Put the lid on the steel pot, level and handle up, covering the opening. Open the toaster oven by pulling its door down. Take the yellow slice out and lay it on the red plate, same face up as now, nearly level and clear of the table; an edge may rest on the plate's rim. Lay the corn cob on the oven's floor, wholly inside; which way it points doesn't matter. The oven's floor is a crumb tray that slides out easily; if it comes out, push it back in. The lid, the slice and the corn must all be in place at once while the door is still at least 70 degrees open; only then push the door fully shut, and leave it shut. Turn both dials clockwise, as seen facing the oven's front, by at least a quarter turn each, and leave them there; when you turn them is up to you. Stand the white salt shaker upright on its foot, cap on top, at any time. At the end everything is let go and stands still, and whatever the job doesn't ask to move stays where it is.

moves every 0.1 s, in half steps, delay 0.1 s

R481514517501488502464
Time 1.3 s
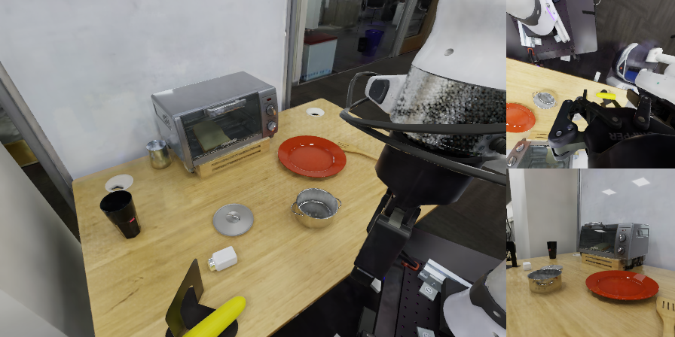C541 R534574292491599489439486422088e659504282

R461530535503476503464
R457534542505472504466
R448544554505466504476
R442546560505462504485
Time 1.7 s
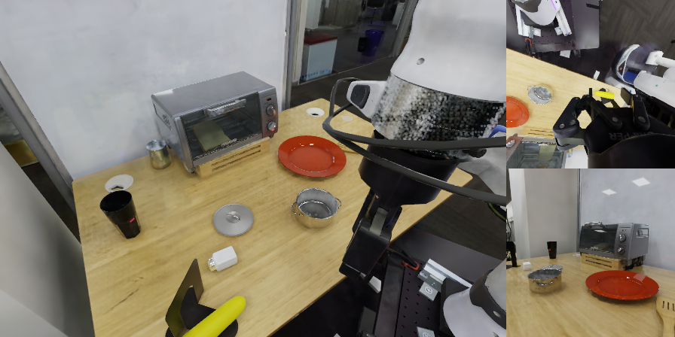C541 R530577295490599490447486417063e655502284

R448540554505466504494
R445540557507464504500
R438538557507460504500
R444530551507464504500
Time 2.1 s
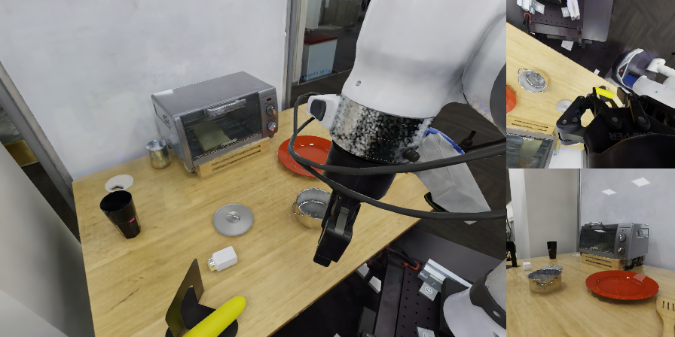C541 R523584303489599490462487409052e647497288

R439532554507464504500
R434536558507460504500
R440530552507464504500
R437534555507464504500
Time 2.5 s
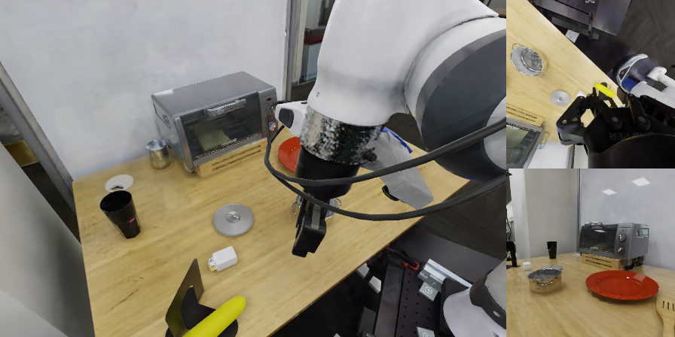C541 R515590310488599491478489403052e637494292

R432538558507460506500
R440532552505464505500
R437536555507462504500
R432538558507460504500
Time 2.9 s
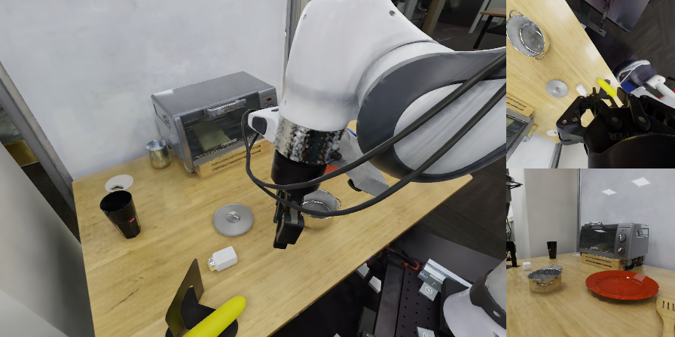C541 R508596317487599491496490401052e627493297

R438532551507464504500
R435536554507464504500
R431538560507462506500
R437532553507464506500
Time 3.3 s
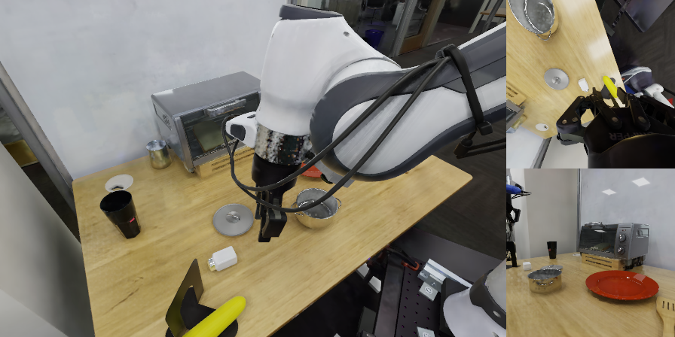C541 R500602324487599491513493401052e617493302

R434536556507462506500
R431540560509460507500
R437534553507466504500
R441548548507470504500
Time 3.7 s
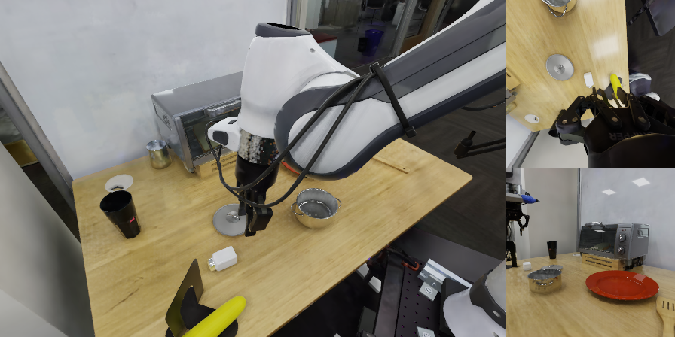C541 R493607331486599491530496405052e607494306

R444556543507474504500
R452554537505478504500
R461552527505484504500
R470546519503490503500
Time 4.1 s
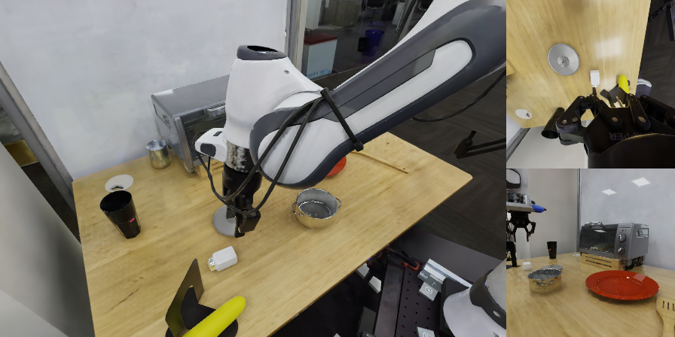C541 R487616335485599492541498409052e597497310

R477538514503492503500
R481530509501494502500
R483522508
R484518506
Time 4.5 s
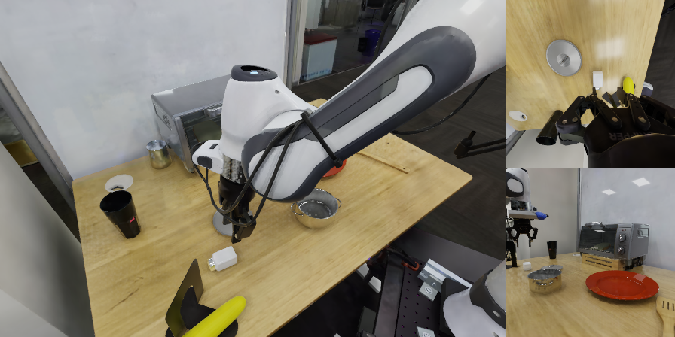C541 R485623337486599492543499410052e592499311

R484514506
R484514504
R482514503
R483512501
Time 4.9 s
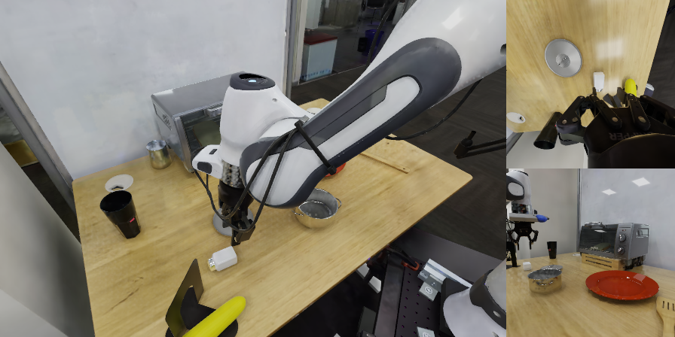C541 R484626337486599492543499410052e590500312

R485506502
R487502503
R486498504
R486496504
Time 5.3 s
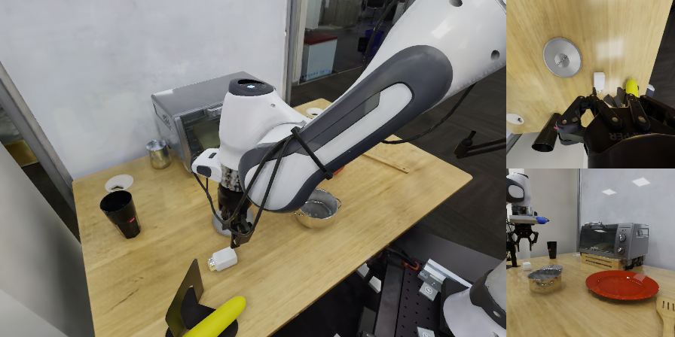C541 R484627337486599492543499410052e589500313

R487496503
R489496503
R489496503
R489496503
R489496503
R489496503
R491496504
R493498502
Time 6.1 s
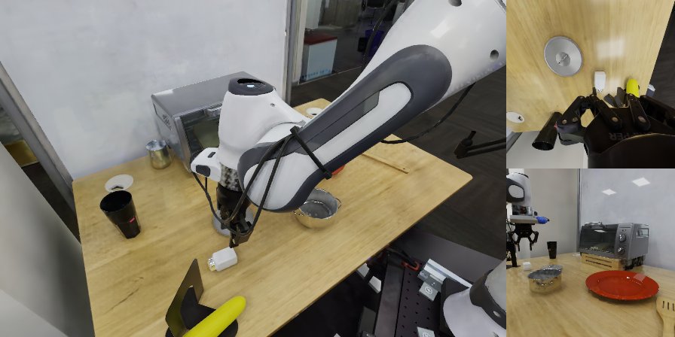C541 R483627337485599492544500410052e589500313

R496500501
hold
hold
hold
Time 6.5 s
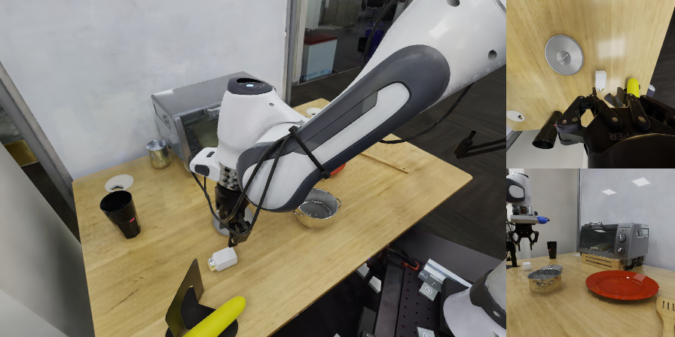C541 R483627337485599492545500411052e588500313

hold
hold
hold
hold
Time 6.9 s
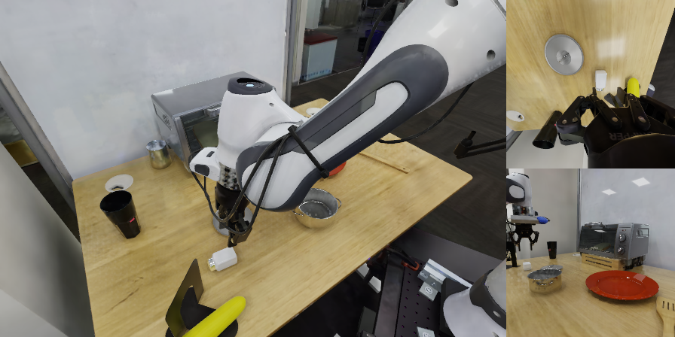C541 R482627337484598492545500410052e588501313

hold
R496526499
R490554499
R486578498
R484586498
R486568498501498498500
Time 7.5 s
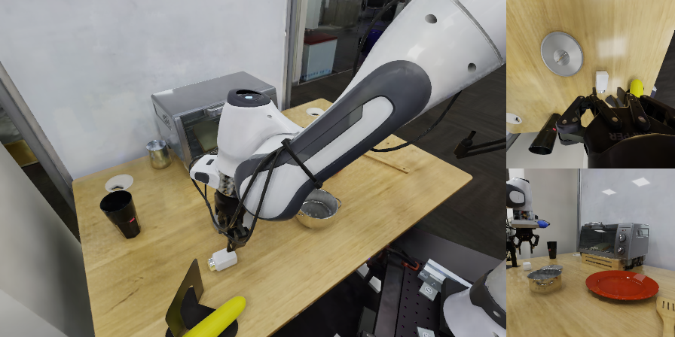C541 R481633337484598492544500410052e585503314

R486556498
R485544500
R488536499
R492526500
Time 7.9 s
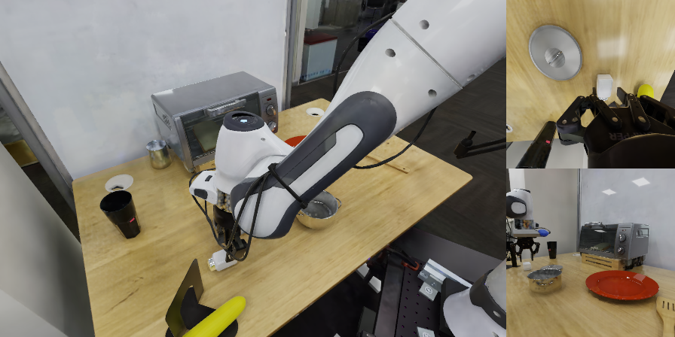C541 R480643336485599492545500411052e578507316

R492524498
R494520498
R494520498
R494520498
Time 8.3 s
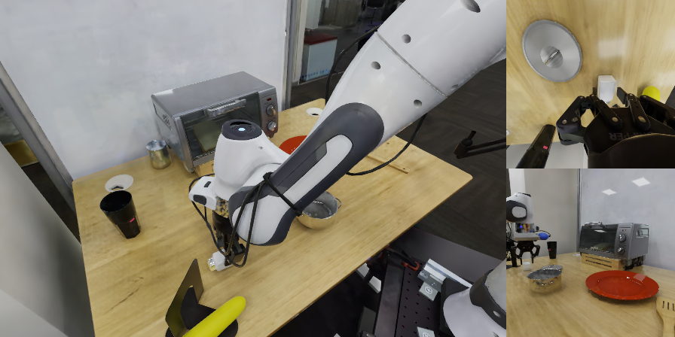C541 R479646336485599492545500411052e576509317

R494520498
R494520498
R496516499
R496510499
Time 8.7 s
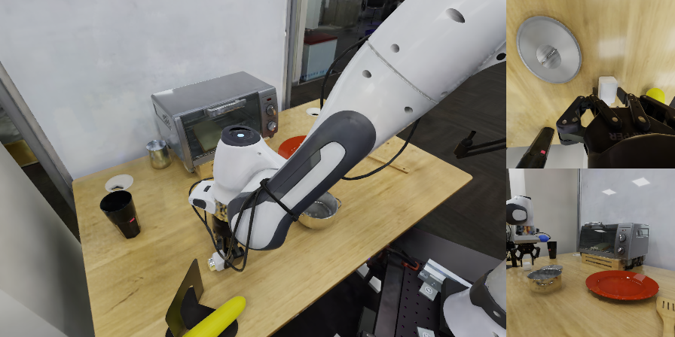C541 R479649336485599492545500411052e574510318

R498506499
hold
hold
R501500498500498500460
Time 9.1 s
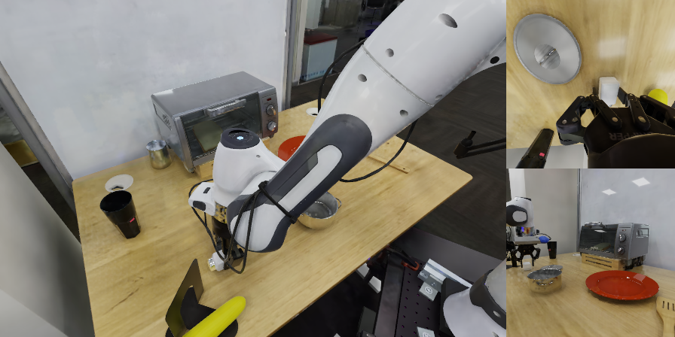C541 R478650336485599492545500411052e573511318

R501500498500498500460
R501500498500500500460
R500500500500500500460
R500500500500500500464
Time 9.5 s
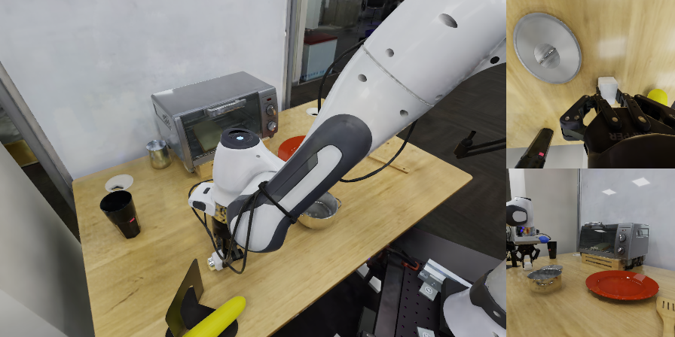C541 R478650336485599492545500411036e573511318

R500500500500500500464
R500500500500500500464
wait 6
R511486505
R522474510
R517464515500498500490
R512456518500494500490
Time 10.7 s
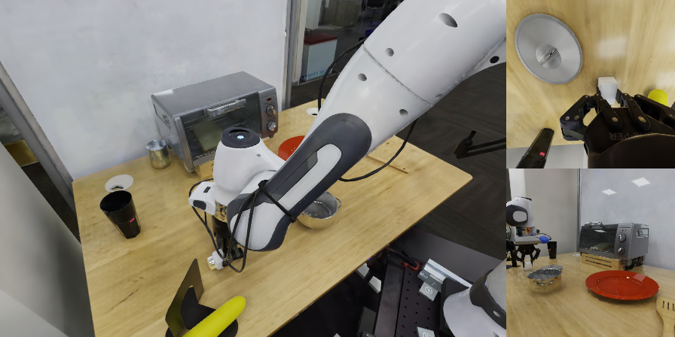C541 R478650337485598492545500411036e573511318

R485458517500486500490
R456464515499480498490
R451472511499482498490
R442486513499482496490
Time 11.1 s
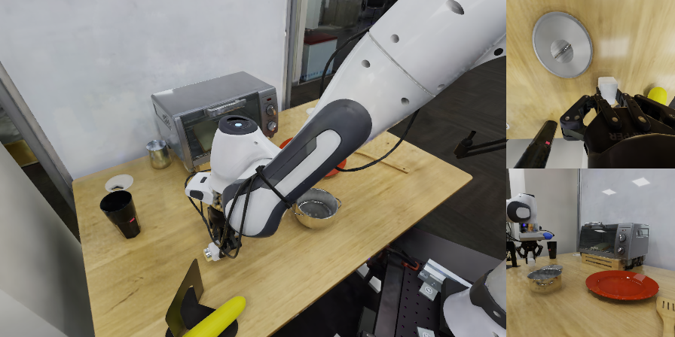C541 R475645340483598491551501414036e574510319

R444498513499482496490
R446506514502482494490
R458506515502486494490
R471516513502490494490
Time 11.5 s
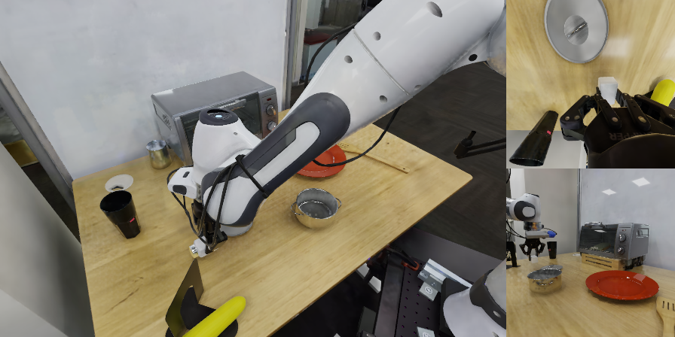C541 R466643341483598489557501418036e571513321

R483520510502492494490
R492524508502494494490
R498522506502494494490
R501520504502496494490
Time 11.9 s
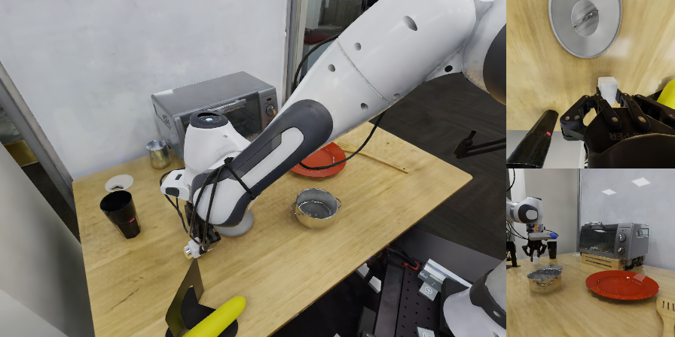C541 R463646342484598489559500419036e567517322

R503518505504496495490
R503518505504496495490
R503516505504496495490
R503510505
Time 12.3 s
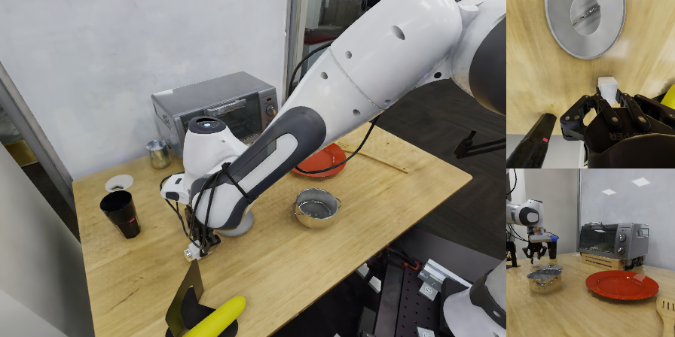C541 R463649342485598488560500420036e566519323

R503506505
R503502505
R505502505
R505502504
R505502504
